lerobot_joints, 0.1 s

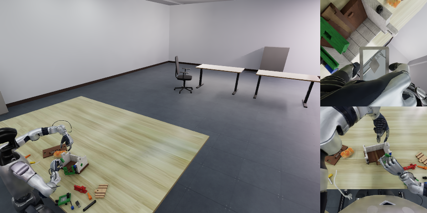R joints -19 -52 75 -11 -97 47 -40, 247 -35 160, 83 44 -35, -7 70 71, 43, tips -2 68 136, 0 125 134, -11 81 87, -26 81 86, -39 85 77. L joints -100 24 -86 55 -32 -13 -69, 317 -11 239, -66 2 -75, 55 -66 -51, 47, tips -1 68 136, -1 130 135, 12 82 88, 27 82 88, 40 85 79. Camera -206 -1270 1109, 76 50 -41, 55 -84 0
{"right_j1.pos": -18.7, "right_j2.pos": -52.1, "right_j3.pos": 75.0, "right_j4.pos": -11.3, "right_j5.pos": -96.5, "right_j6.pos": 46.6, "right_j7.pos": -39.9, "right_grip.pos": 46, "right_thumb_x.pos": -1.8, "right_thumb_y.pos": 67.7, "right_thumb_z.pos": 136.4, "right_index_x.pos": 0.0, "right_index_y.pos": 124.5, "right_index_z.pos": 133.7, "right_middle_x.pos": -11.5, "right_middle_y.pos": 80.7, "right_middle_z.pos": 86.5, "right_ring_x.pos": -26.4, "right_ring_y.pos": 81.3, "right_ring_z.pos": 85.7, "right_little_x.pos": -39.3, "right_little_y.pos": 84.9, "right_little_z.pos": 76.8, "left_j1.pos": -100.3, "left_j2.pos": 23.7, "left_j3.pos": -85.9, "left_j4.pos": 54.6, "left_j5.pos": -31.8, "left_j6.pos": -12.9, "left_j7.pos": -68.8, "left_grip.pos": 52, "left_thumb_x.pos": -0.7, "left_thumb_y.pos": 67.6, "left_thumb_z.pos": 136.1, "left_index_x.pos": -1.3, "left_index_y.pos": 129.9, "left_index_z.pos": 135.0, "left_middle_x.pos": 11.7, "left_middle_y.pos": 81.7, "left_middle_z.pos": 87.9, "left_ring_x.pos": 26.8, "left_ring_y.pos": 82.0, "left_ring_z.pos": 88.1, "left_little_x.pos": 40.1, "left_little_y.pos": 85.5, "left_little_z.pos": 79.3}

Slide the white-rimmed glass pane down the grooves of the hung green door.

{"right_j1.pos": -21.9, "right_j2.pos": -50.2, "right_j3.pos": 73.9, "right_j4.pos": -6.7, "right_j5.pos": -97.9, "right_j6.pos": 46.5, "right_j7.pos": -45.1, "right_grip.pos": 0, "right_thumb_x.pos": -1.7, "right_thumb_y.pos": 67.6, "right_thumb_z.pos": 136.4, "right_index_x.pos": 0.0, "right_index_y.pos": 124.5, "right_index_z.pos": 133.7, "right_middle_x.pos": -11.5, "right_middle_y.pos": 80.7, "right_middle_z.pos": 86.5, "right_ring_x.pos": -26.4, "right_ring_y.pos": 81.3, "right_ring_z.pos": 85.7, "right_little_x.pos": -39.3, "right_little_y.pos": 84.9, "right_little_z.pos": 76.8, "left_j1.pos": -102.4, "left_j2.pos": 22.0, "left_j3.pos": -84.4, "left_j4.pos": 57.2, "left_j5.pos": -33.4, "left_j6.pos": -13.6, "left_j7.pos": -73.4, "left_grip.pos": 57, "left_thumb_x.pos": -0.6, "left_thumb_y.pos": 68.0, "left_thumb_z.pos": 136.0, "left_index_x.pos": -1.2, "left_index_y.pos": 129.5, "left_index_z.pos": 135.0, "left_middle_x.pos": 11.7, "left_middle_y.pos": 81.7, "left_middle_z.pos": 87.9, "left_ring_x.pos": 26.8, "left_ring_y.pos": 82.0, "left_ring_z.pos": 88.1, "left_little_x.pos": 40.1, "left_little_y.pos": 85.5, "left_little_z.pos": 79.3}
